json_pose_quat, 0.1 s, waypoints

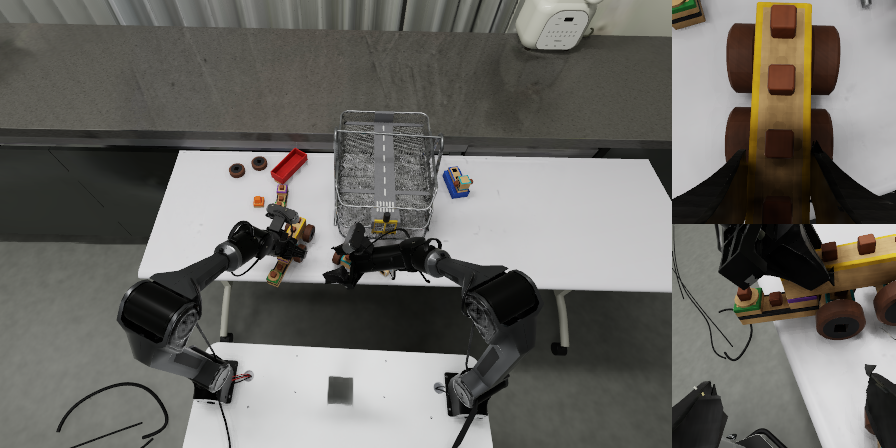R 261 30 112, 9 85 -52, 93 -25 -25, 80. L 322 159 87, 43 -15 -89, -32 -95 0, 31. Camera -130 -2 938, 52 3 -85, 5 -100 -1
{"right": {"position": [0.261, 0.030, 0.112], "rotation": [0.379, -0.728, -0.479, -0.312], "gripper": 0.080}, "left": {"position": [0.322, 0.159, 0.087], "rotation": [0.040, 0.959, -0.158, 0.232], "gripper": 0.031}}

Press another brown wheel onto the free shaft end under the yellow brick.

{"right": {"position": [0.261, 0.030, 0.111], "rotation": [0.379, -0.728, -0.479, -0.311]}, "left": {"position": [0.314, 0.162, 0.089], "rotation": [0.037, 0.959, -0.161, 0.230], "gripper": 0.018}}
